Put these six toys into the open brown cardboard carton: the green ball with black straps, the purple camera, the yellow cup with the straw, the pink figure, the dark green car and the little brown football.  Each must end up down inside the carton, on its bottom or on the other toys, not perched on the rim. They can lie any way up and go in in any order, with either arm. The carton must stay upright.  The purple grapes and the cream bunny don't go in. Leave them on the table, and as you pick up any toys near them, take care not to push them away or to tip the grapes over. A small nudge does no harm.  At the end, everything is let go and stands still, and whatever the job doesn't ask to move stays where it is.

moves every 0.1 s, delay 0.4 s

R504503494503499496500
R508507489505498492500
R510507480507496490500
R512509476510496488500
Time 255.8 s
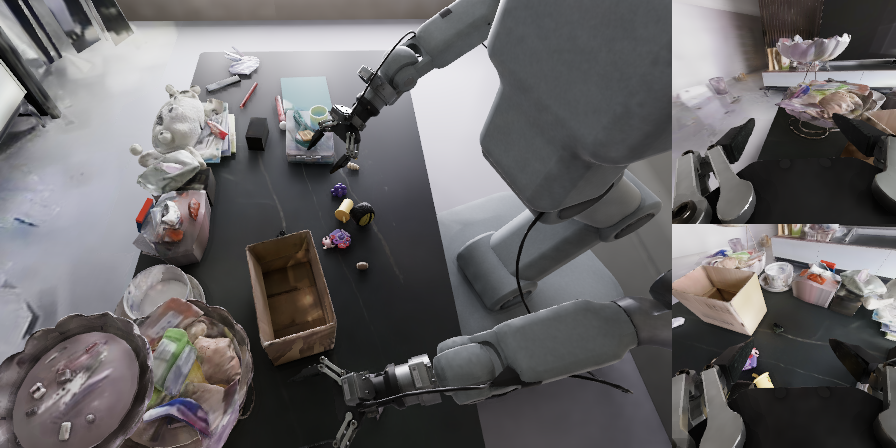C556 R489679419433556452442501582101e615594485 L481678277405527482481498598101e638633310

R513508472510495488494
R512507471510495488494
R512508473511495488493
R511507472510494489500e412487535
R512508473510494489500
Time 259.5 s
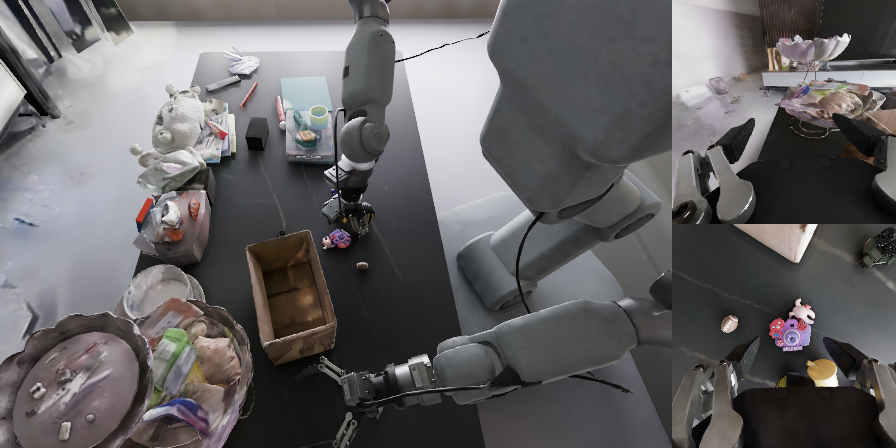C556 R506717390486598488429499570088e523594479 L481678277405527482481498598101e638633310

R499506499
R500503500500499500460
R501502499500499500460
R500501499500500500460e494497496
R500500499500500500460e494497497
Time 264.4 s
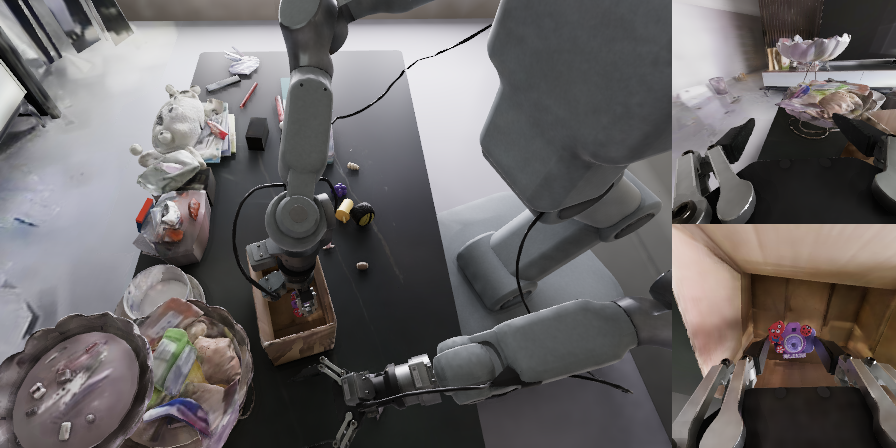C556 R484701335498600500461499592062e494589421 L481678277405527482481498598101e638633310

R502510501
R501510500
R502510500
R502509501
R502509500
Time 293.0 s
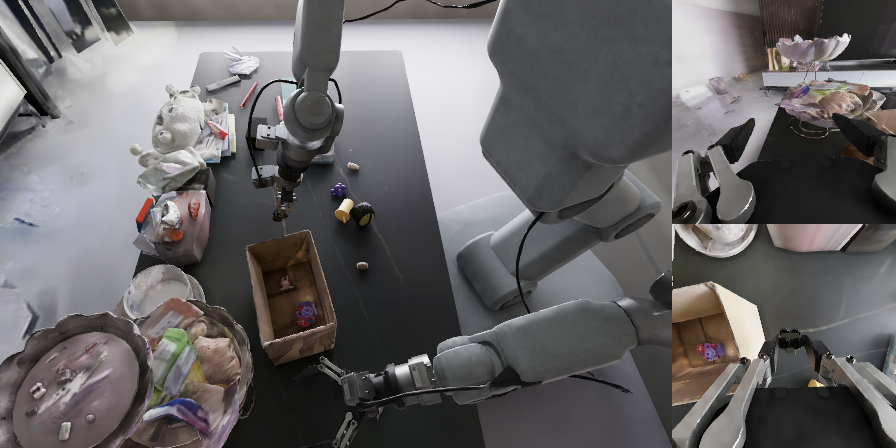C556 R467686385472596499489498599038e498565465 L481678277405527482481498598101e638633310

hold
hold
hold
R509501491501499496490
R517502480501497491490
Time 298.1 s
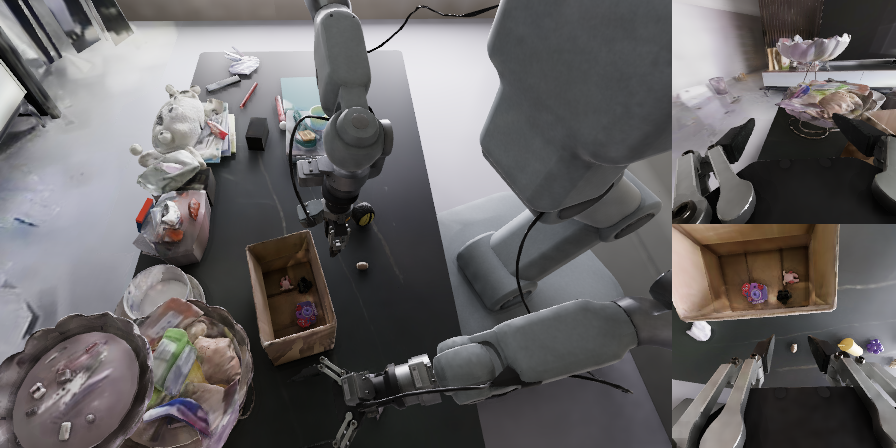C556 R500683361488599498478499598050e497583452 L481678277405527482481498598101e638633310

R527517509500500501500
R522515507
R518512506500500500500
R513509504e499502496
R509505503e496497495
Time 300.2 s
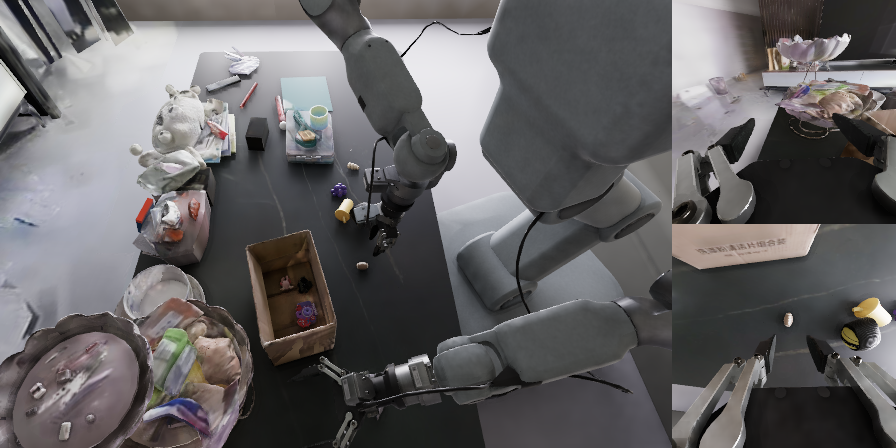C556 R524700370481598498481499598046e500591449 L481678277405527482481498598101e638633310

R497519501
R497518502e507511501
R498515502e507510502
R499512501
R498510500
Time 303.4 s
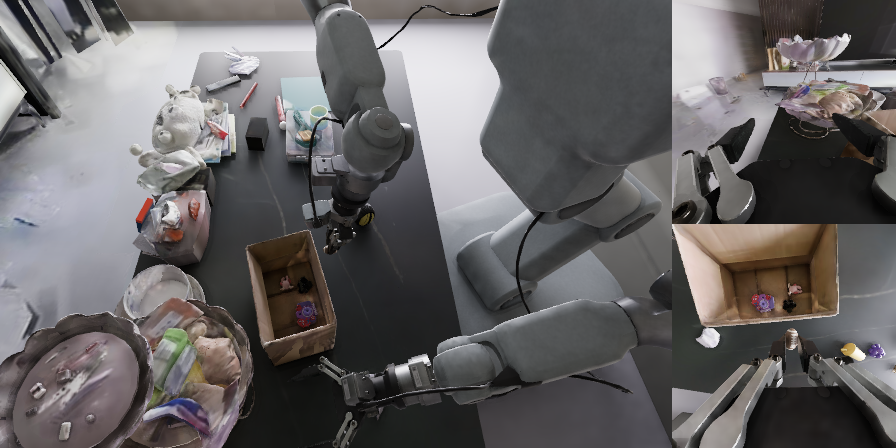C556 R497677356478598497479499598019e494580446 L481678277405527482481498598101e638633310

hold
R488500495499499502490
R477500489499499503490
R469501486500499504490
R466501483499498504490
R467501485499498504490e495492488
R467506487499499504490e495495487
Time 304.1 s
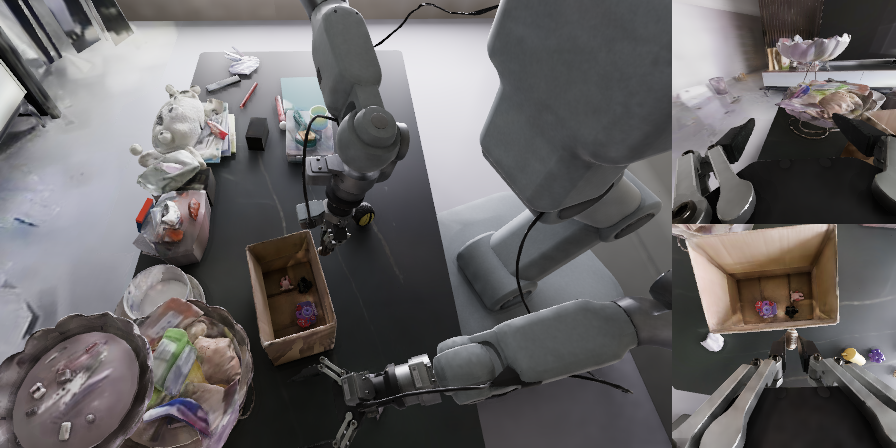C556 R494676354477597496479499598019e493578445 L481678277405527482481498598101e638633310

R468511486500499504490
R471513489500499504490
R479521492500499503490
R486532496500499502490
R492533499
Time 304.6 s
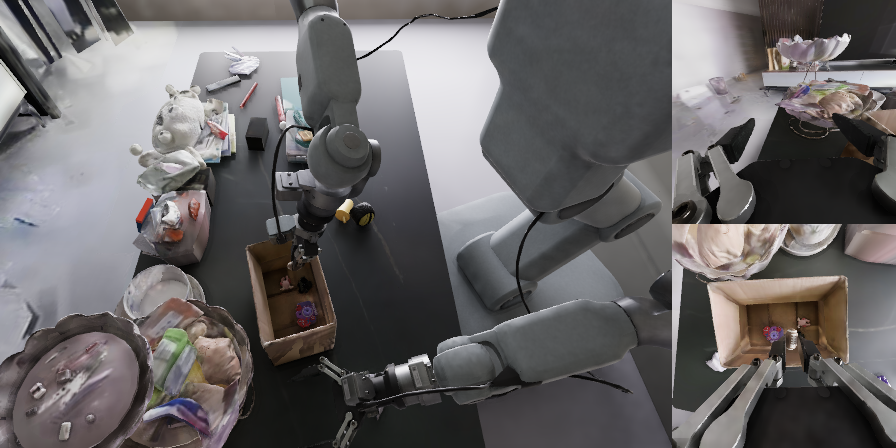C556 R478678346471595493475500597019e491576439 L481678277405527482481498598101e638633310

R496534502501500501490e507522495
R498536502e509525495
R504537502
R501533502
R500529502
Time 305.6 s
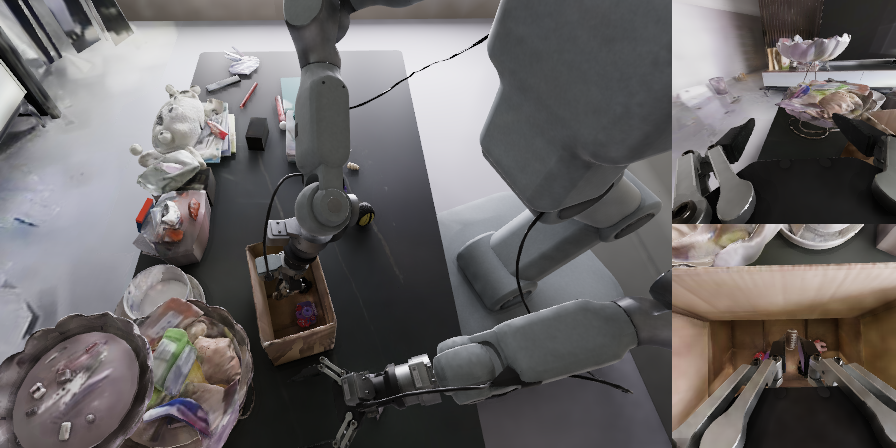C556 R469705341466594491473499596019e495590430 L481678277405527482481498598101e638633310

R500509501
R501509501
R501509500
R501509501
R501506502
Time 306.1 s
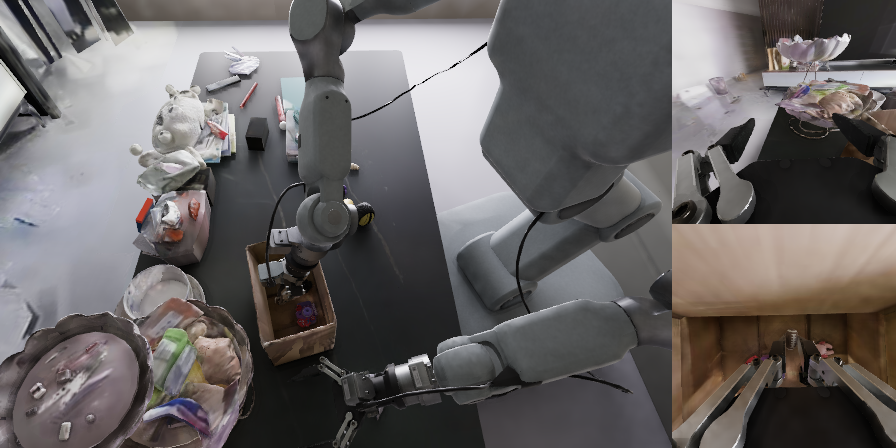C556 R469712342466594492474499596019e497594429 L481678277405527482481498598101e638633310

R502504502500500500514
R501503501500499500514
R501502501500499500511
R501502502
R501501501
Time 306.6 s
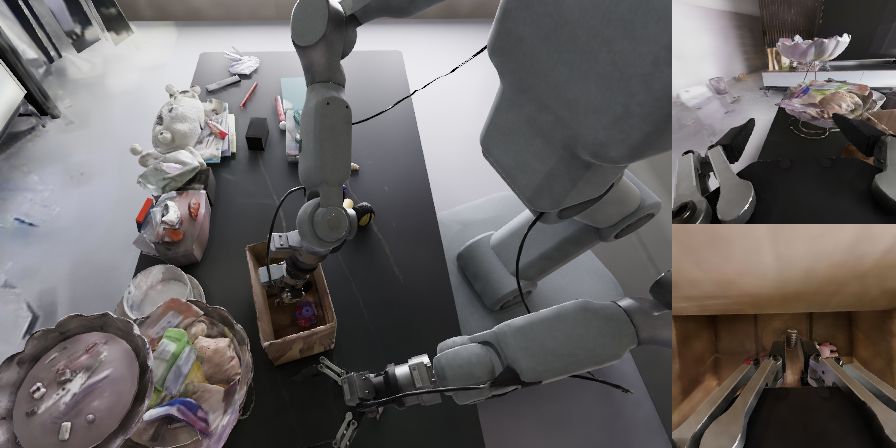C556 R469715341466594492474499596019e498596428 L481678277405527482481498598100e638633310

R501501501
hold
hold
R501485501
R501470501
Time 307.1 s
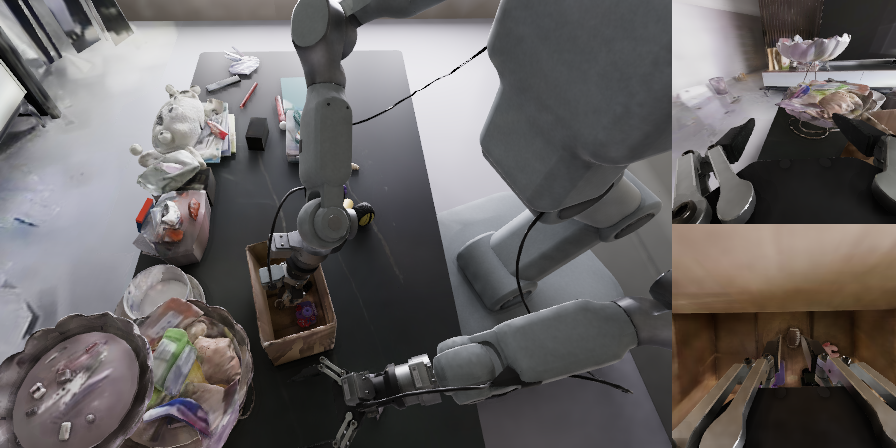C556 R469716341465593491473499596031e498596428 L481678277405527482481498598100e638633310

R499451497500501500500
R498440494
R500437494498501499500e495484518
R502438498e497486519
R514449512499502498508
R525459524500502498508
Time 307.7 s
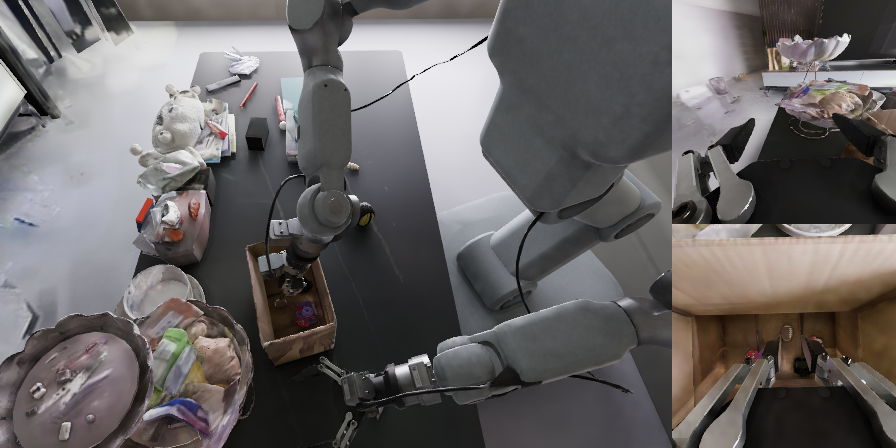C556 R470703343466594494474497597031e496591433 L481678277405527482481498598100e638633310

R527478528500502498513
R527492525499501498509
R526498526500502498506
R519500519
R518502517500500499509
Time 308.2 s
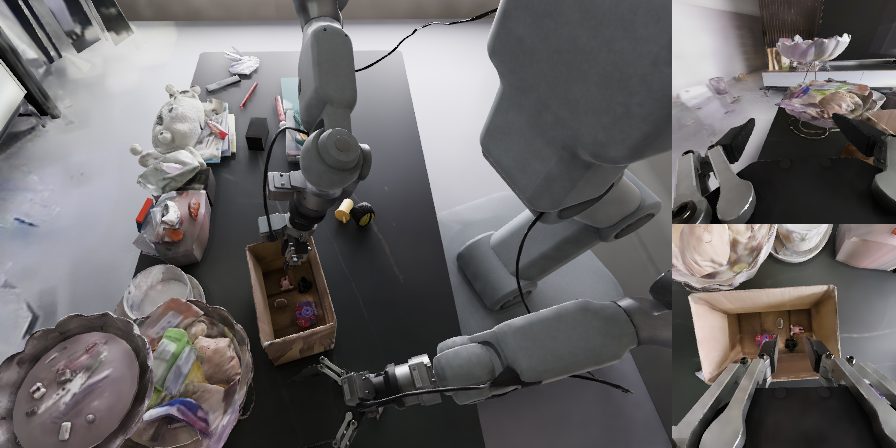C556 R476679351469595495478498598039e495583444 L481678277405527482481498598100e638633310

R520504522500501499509e505494517
R526508528501502497506e507493520
R518504518
R516505517500501499508
R520508522499501499508
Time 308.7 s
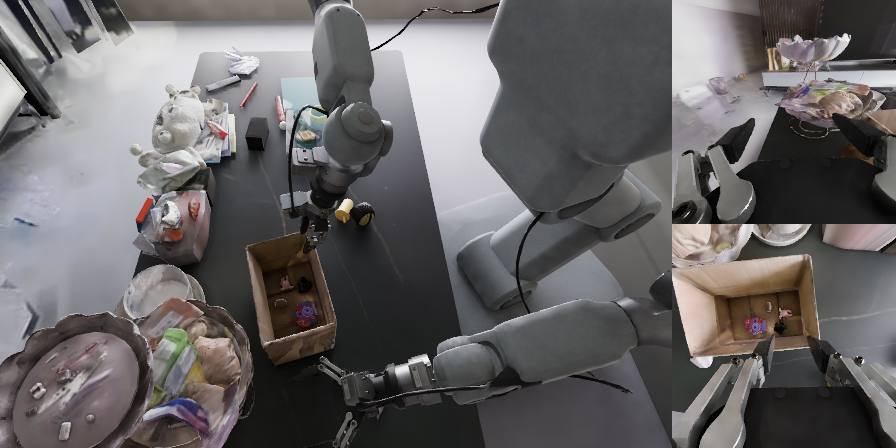C556 R486679362470595496481499598051e498582455 L481678277405527482481498598100e638633310

R526511528500501497506
R519507518
R518507516500501498508
R520509521500502499508
R525513528501502498506
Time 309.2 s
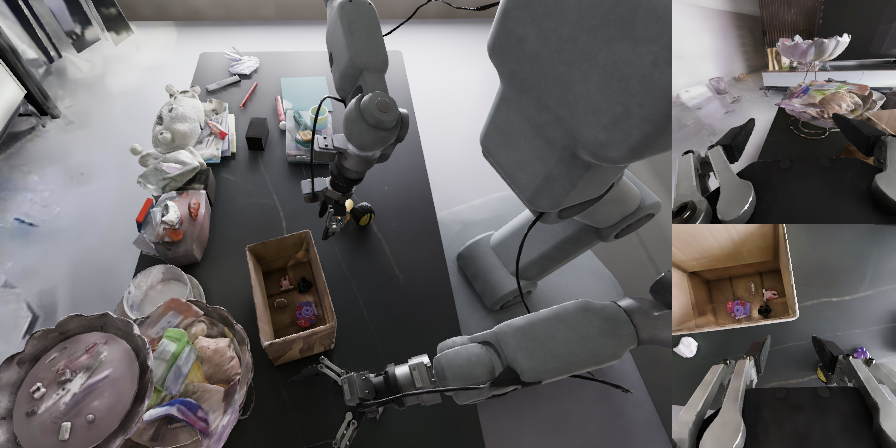C556 R495682374473596497484499599062e502580464 L481678277405527482481498598100e638633310

R519509518
R517508518500501498508
R519510521500502498508
R525513528501502497506
R518508518
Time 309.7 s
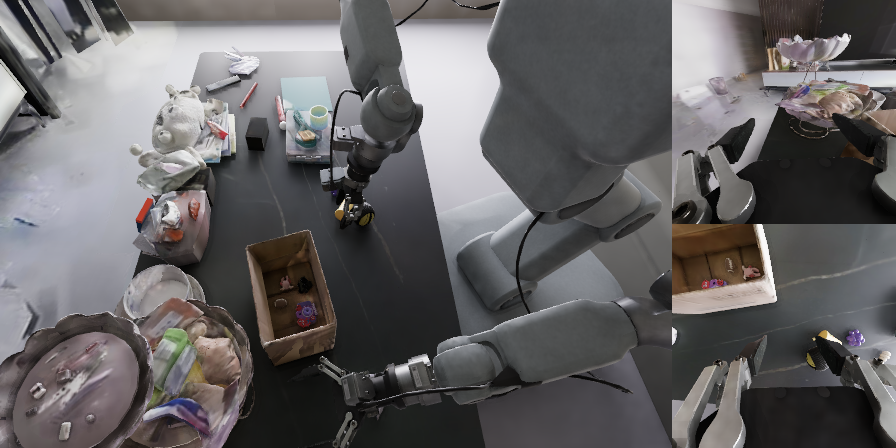C556 R505687385475597498486498599070e507580472 L481678277405527482481498598100e638633310

R516508518500502499508
R516508517500502499508
R519510520501501498506
R514507514500501498500
R512505513
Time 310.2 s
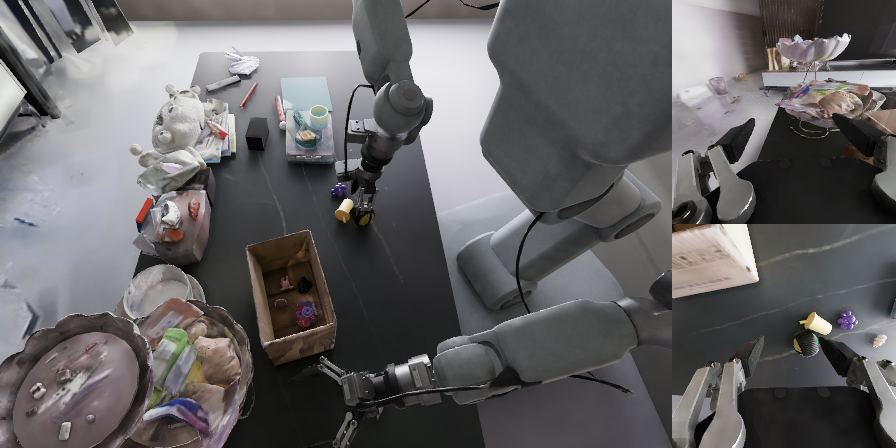C556 R513692395478598499489499599079e512578479 L481678277405527482481498598100e638633310

R507503508
R507503506
R506503505
R506503506
R505502505500501499500
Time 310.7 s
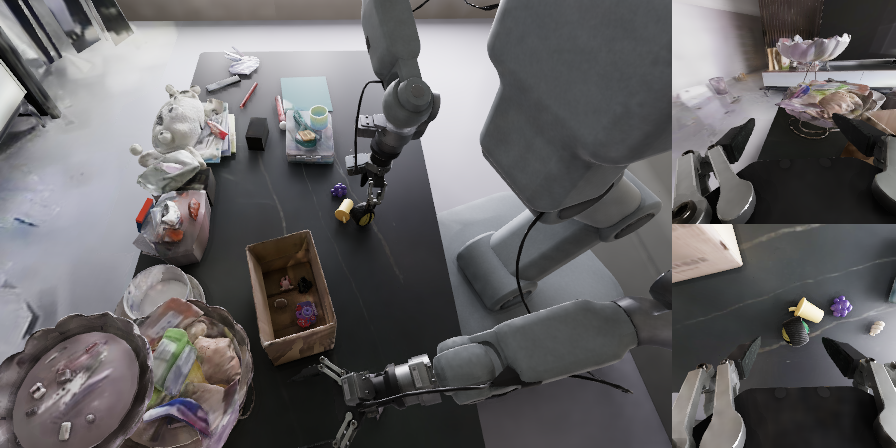C556 R520695403480598500491498600086e516577483 L481678277405527482481498598100e638633310

R505502505
R505502505
R504502504
R502501501
hold
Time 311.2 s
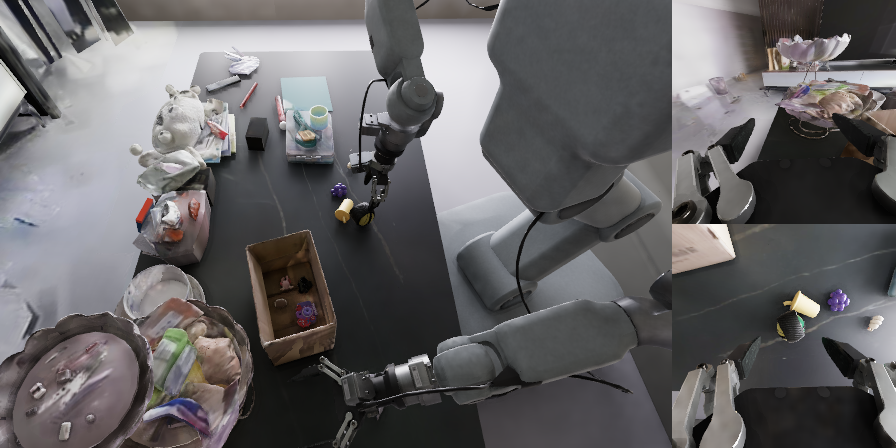C556 R522697406481598500491499600086e518577485 L481678277405527482481498598100e638633310

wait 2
R498512499
R496525497
R495532500
R495530502
R495525503
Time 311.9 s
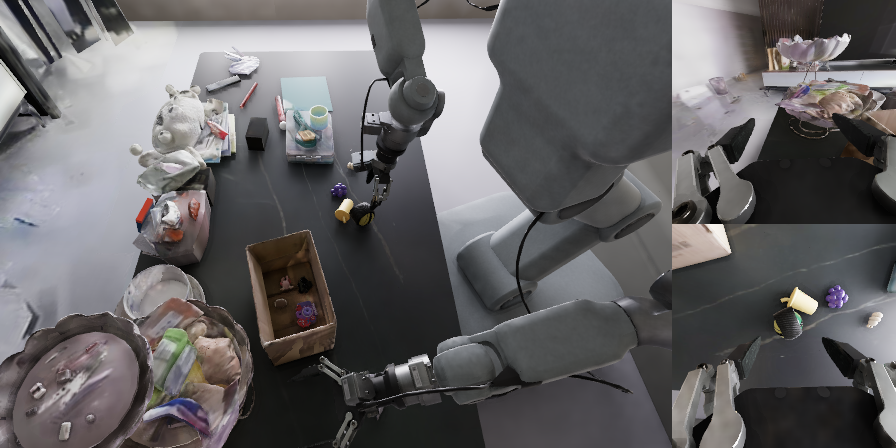C556 R524698407481598500492499600086e518577485 L481678277405527482481498598100e638633310

R497514502
R498511501e504507499
R498512500e504508499
R497512499
R496510499
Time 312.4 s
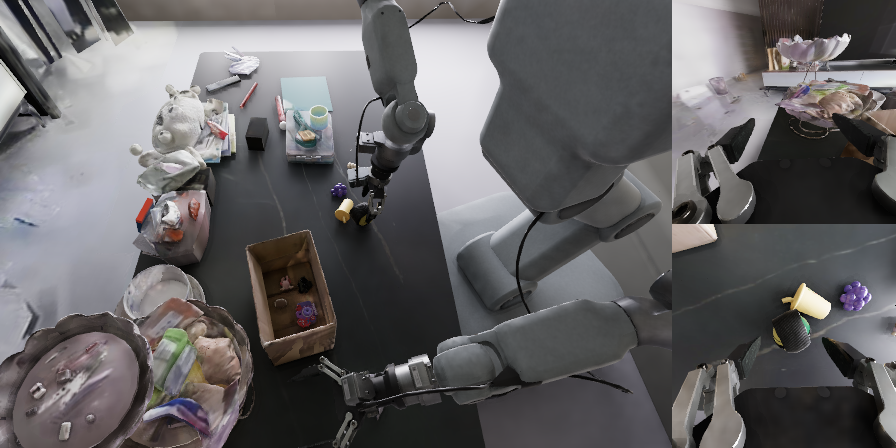C556 R521710406481598500492499600086e517583480 L481678277405527482481498598100e638633310

R497509499
R497508500
R498507500
R498507499
R498505499
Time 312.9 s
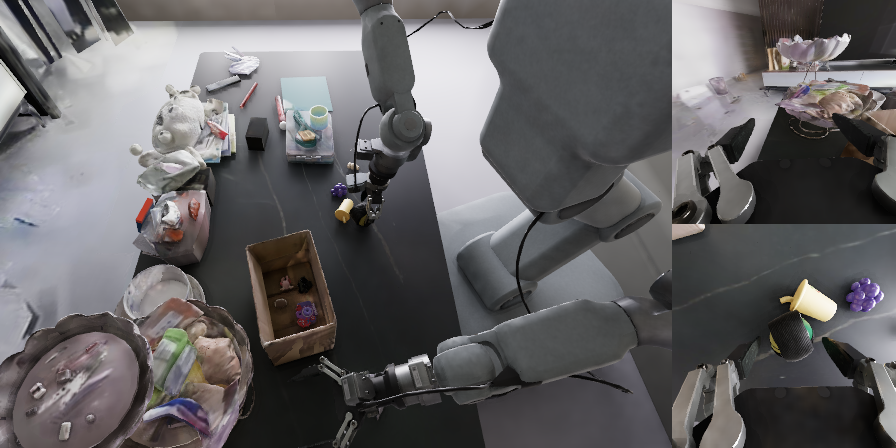C556 R521716406481598500492499600086e517586479 L481678277405527482481498598100e638633310

R498503499500500500460
R499501499500501500460
R499500499500500500460
R499500499500500500460
R499500499500500500460
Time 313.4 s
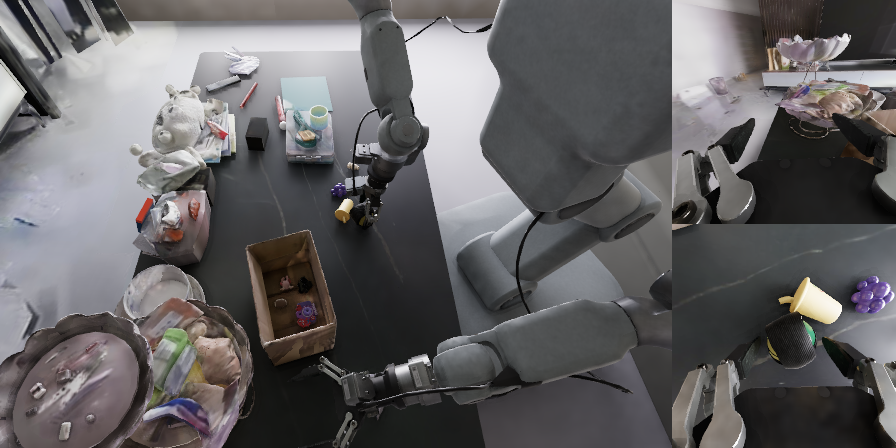C556 R520719407481598500492498600081e517588478 L481678277405527482481498598100e638633310

R499500499500500500460
R499500499500500500460
R501486499
R502472499
R496459490
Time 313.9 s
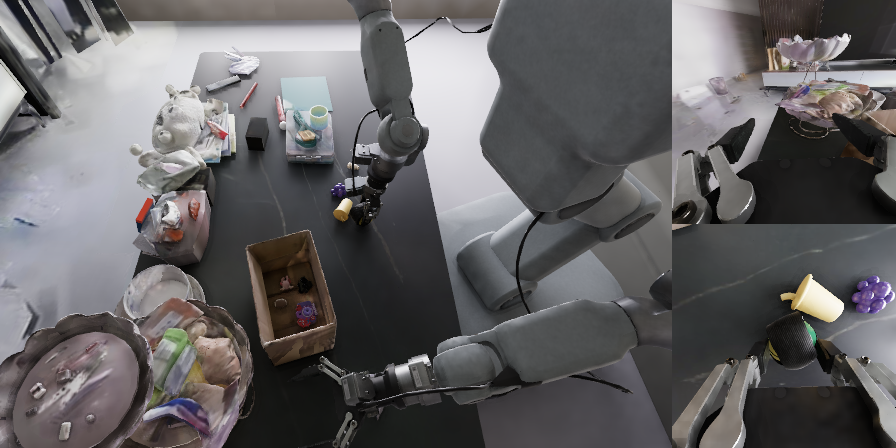C556 R520719406481598500492498600056e517587478 L481678277405527482481498598100e638633310

R490453481
R479455468498499502490e496493500
R474461461498498502490e492501492
R470465457498498502490
R469467456498498503490
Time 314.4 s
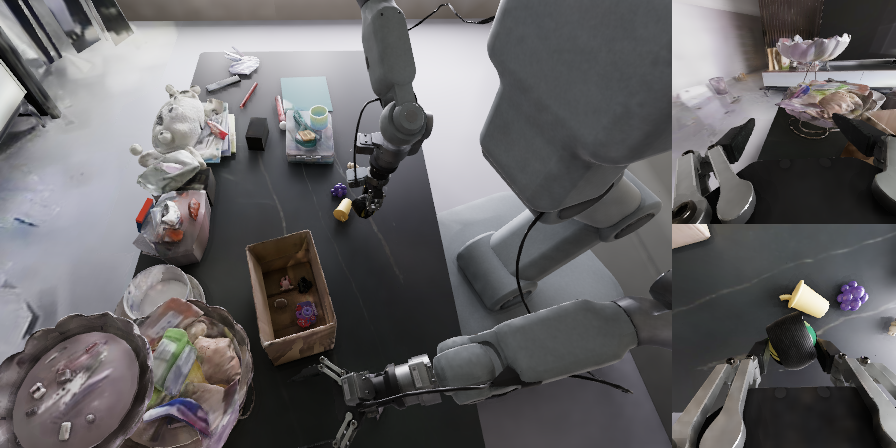C556 R521708406482598501492497600056e517584480 L481678277405527482481498598100e638633310

R467468457498499503490
R468468458499499502490
R466468459499499503490
R466468458499498503490
R470472464
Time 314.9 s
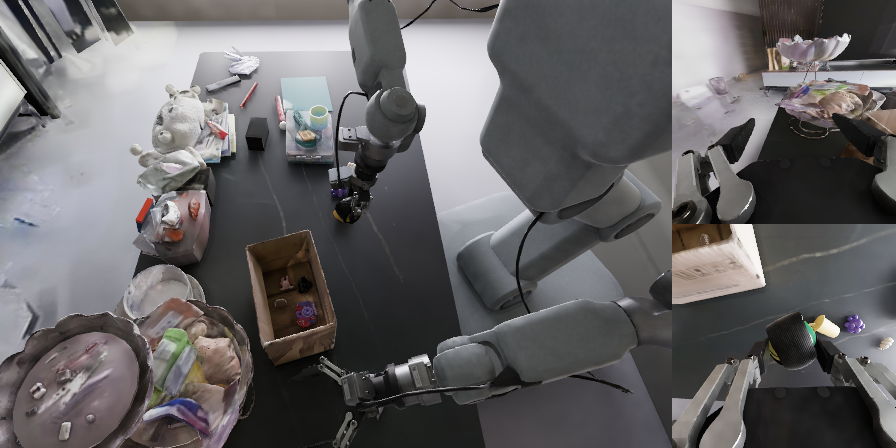C556 R509690388480598500489498599056e511583474 L481678277405527482481498598100e638633310

R472475468
R483485482
R492493493e494493494
R498499500e497494499
R498499499
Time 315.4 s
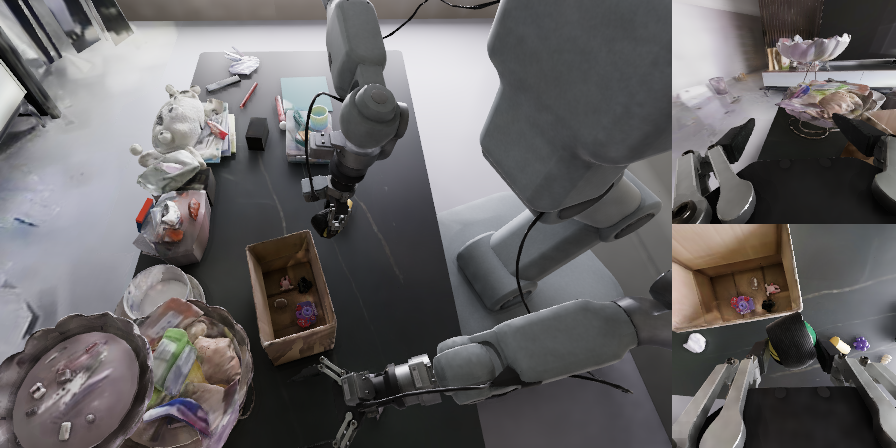C556 R496676369478598499487498599056e502583461 L481678277405527482481498598100e638633310

R498499499
R498498499
R499499499
hold
hold
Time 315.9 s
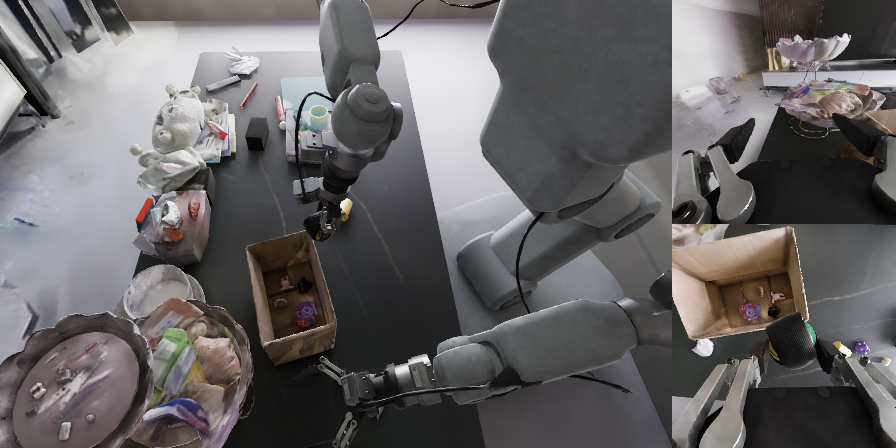C556 R493674366477597499487498599056e499581458 L481678277405527482481498598100e638633310

hold
R492499487499498502490
R484499474499497504490
R486500480500498503490
R485500481500498502490e488491480
R481500476500497503490e487488475
R477499470500496504490
R485501481500498502490
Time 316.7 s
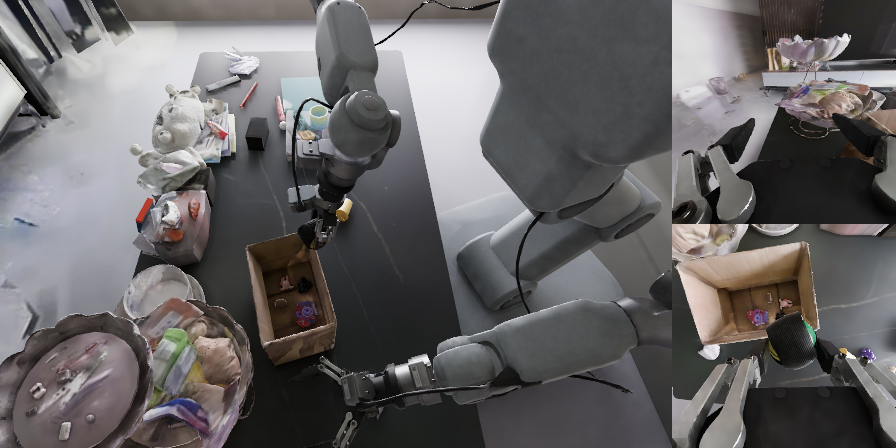C556 R490673360475597497484499599056e497582453 L481678277405527482481498598100e638633310

R485503481500498502490
R482505475500497503490e492495475
R479505469499497504490e492494470
R483503482500498503490
R486512485500499502490
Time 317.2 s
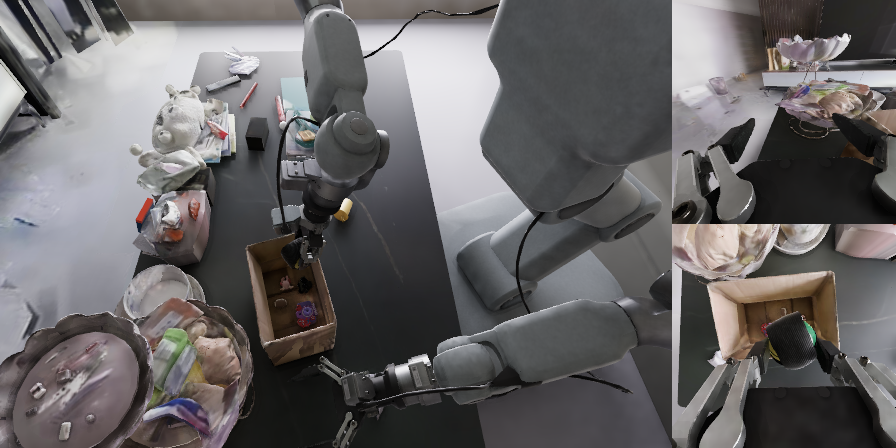C556 R482674348471596495480499598055e493579442 L481678277405527482481498598100e638633310

R486522482500498502490
R486528480500498502490
R491519490
R496523499
R499533501
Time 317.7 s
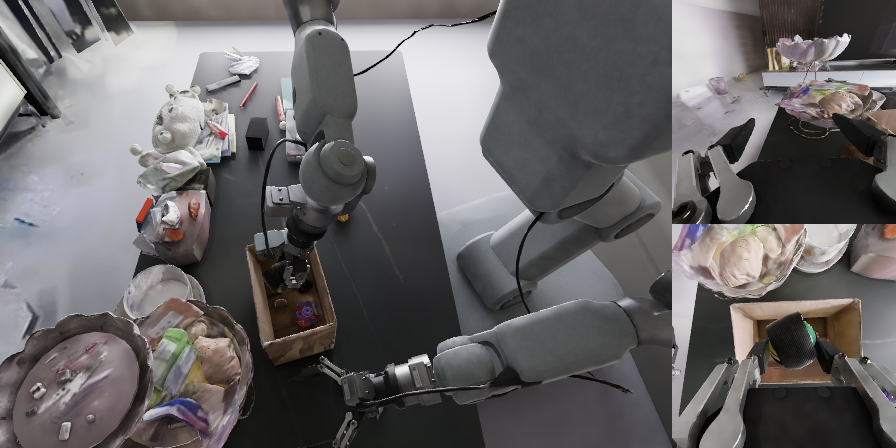C556 R474677335467594492475500597055e490579431 L481678277405527482481498598100e638633310

R502541503
R502529504
R501527503
R500528501
R502530503
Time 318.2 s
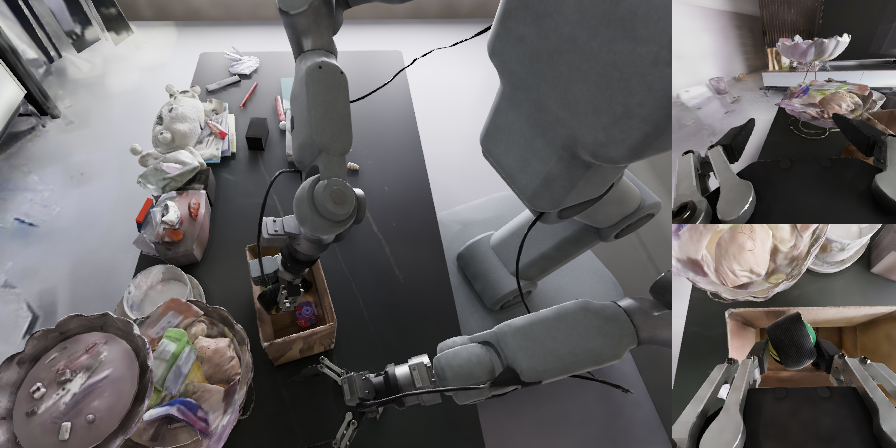C556 R470690330465593491473500596055e492585425 L481678277405527482481498598100e638633310

R501524504e509517498
R500519502e508516499
R502513501
R501510500
R500509500
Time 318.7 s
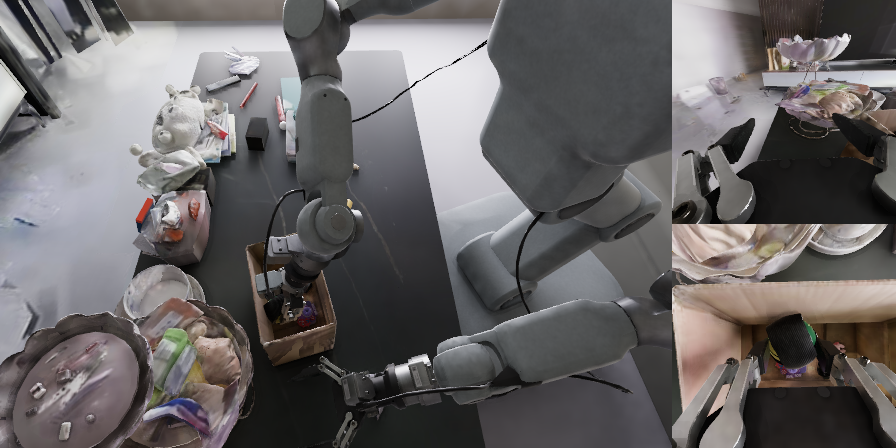C556 R470703331465593491473499596055e495591422 L481678277405527482481498598100e638633310

R501510501
R502509501
R502509501
R501509501
R501507502
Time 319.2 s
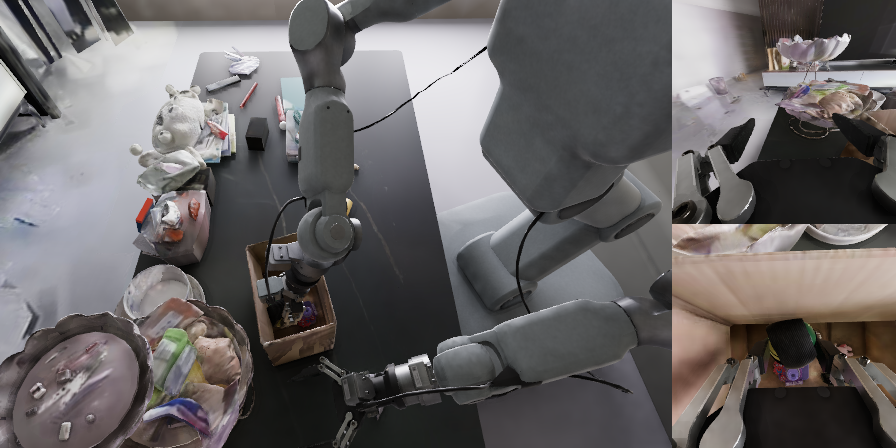C556 R470709331465593491474499597055e497595421 L481678277405527482481498598100e638633310

R502505502501499500514e504507502
R502503501501499500514e504506502
R502503502500501500511
R500501502
R502502502
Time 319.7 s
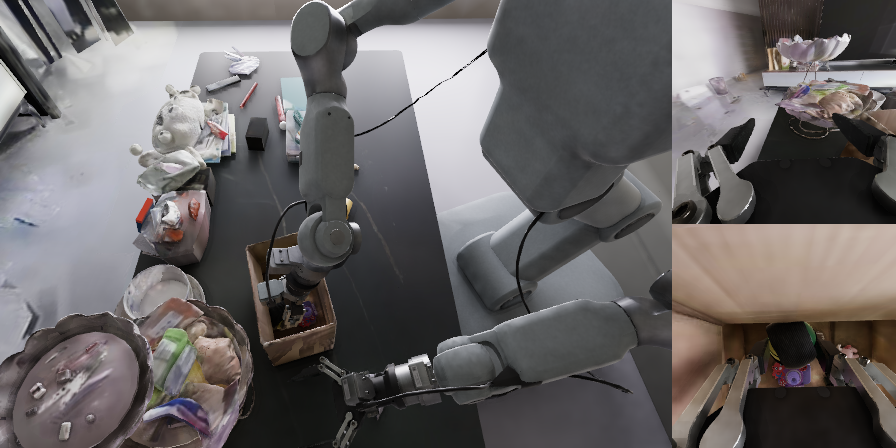C556 R470712331465593491473499596056e498597420 L481678277405527482481498598100e638633310

R501502502
R501501502
hold
R501486501
R501472501
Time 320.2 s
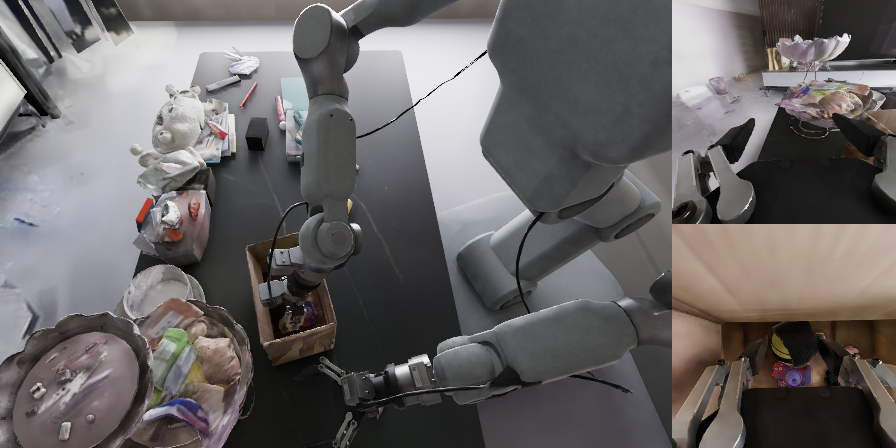C556 R470712331465593491473499596068e499598421 L481678277405527482481498598100e638633310

R499454497500497499500
R499443495500494499500
R499439498499492499500e491480524
R503441503499490499500e494481528
R508459514499491499500
R513474522499491499500
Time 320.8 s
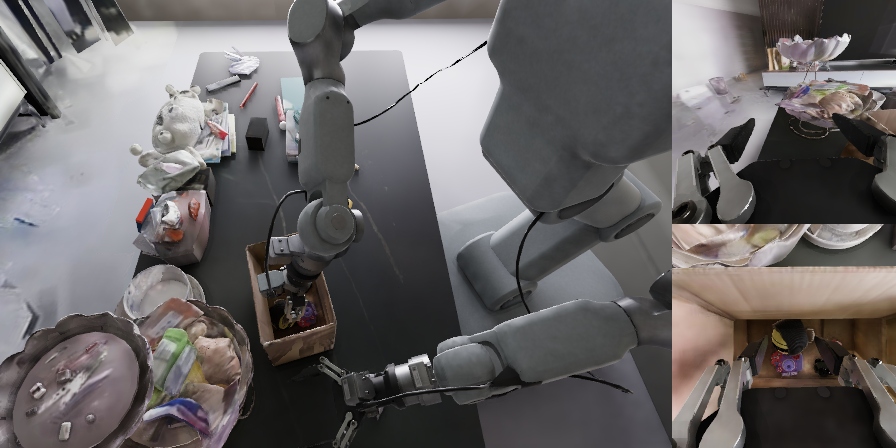C556 R471701332467594493471497596068e496593425 L481678277405527482481498598100e638633310

R516484529501491498500
R510490517501494499500
R511495516500495499500
R515499525500493499500
R516501535501493499500
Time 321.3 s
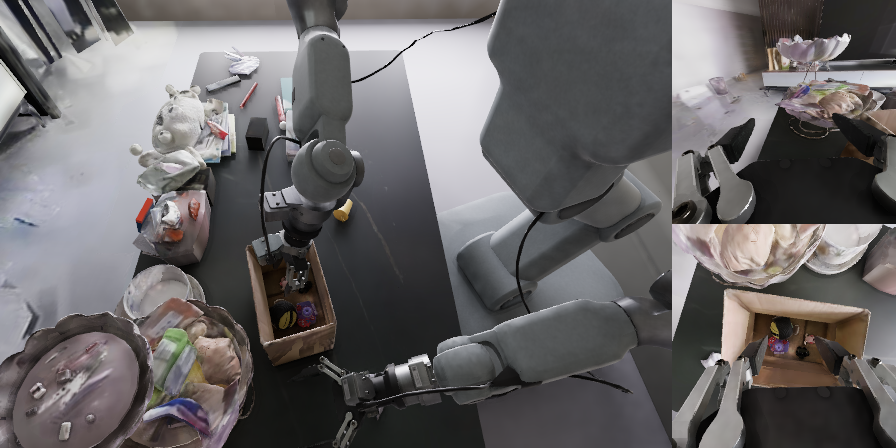C556 R474680340470595488457498590068e494584439 L481678277405527482481498598100e638633310

R512500521500495499500
R512502519500495499500
R514504526501493499500
R517506534502493498500
R513504521501496498500
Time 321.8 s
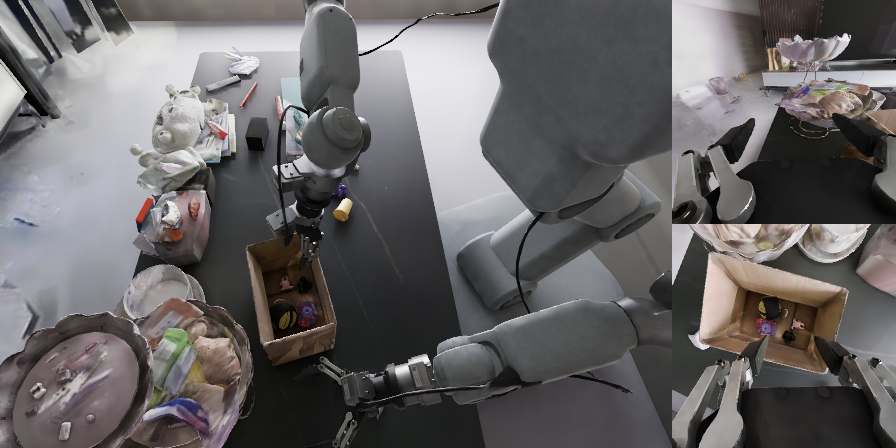C556 R480678352473595486448498585068e496579453 L481678277405527482481498598100e638633310

R513505520500495498500
R515507526500493499500
R517511536502493498500
R514507521501495498500
R512507520501495499500
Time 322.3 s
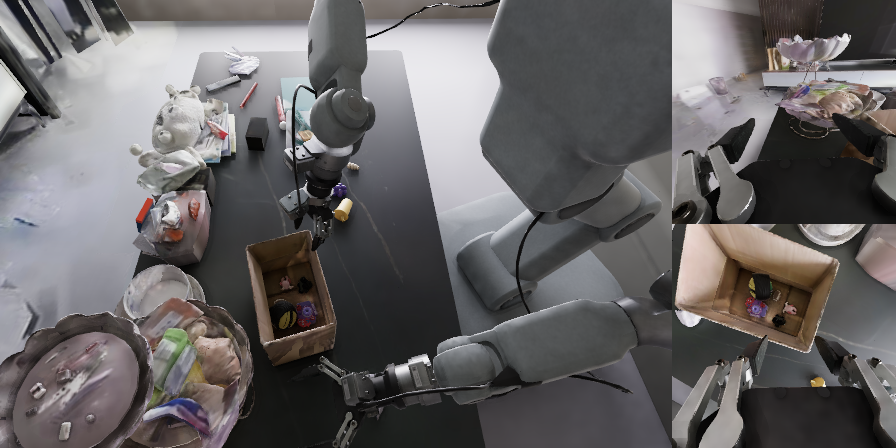C556 R486680364476596484440498580068e501576464 L481678277405527482481498598100e638633310

R516509525501493499500
R519513535502493498500e513485520
R514509522501495498500e505486510
R510507521501495499495
R511508525501493499495
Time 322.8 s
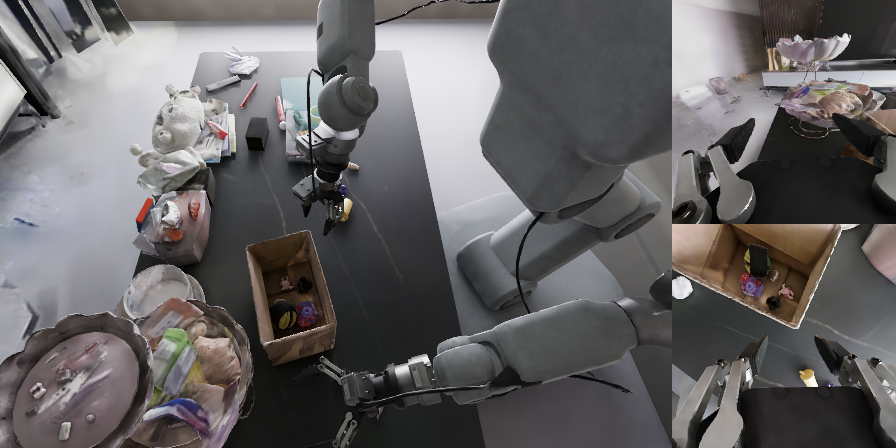C556 R490682374479596482432498573068e506573474 L481678277405527482481498598100e638633310

R517513534502493498500
R512508521501496499500
R513509522502496498500
R515510526501493498500e510489510
R517513534502493498500e513487513
